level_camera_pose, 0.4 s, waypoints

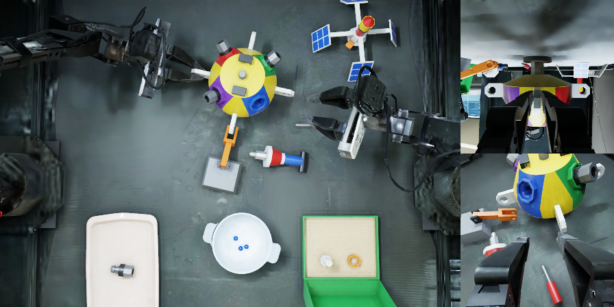R 141 797 146, -87 42 26, 37 19 91, 30. L -75 845 229, 93 29 -22, 23 0 97, 8. Camera 907, -1 100 8, 100 1 0
R535699287413542526537519591030 L481711307593529478523500597008

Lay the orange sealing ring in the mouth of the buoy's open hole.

R531680248412547499526551582030 L481711307593529478523500597000
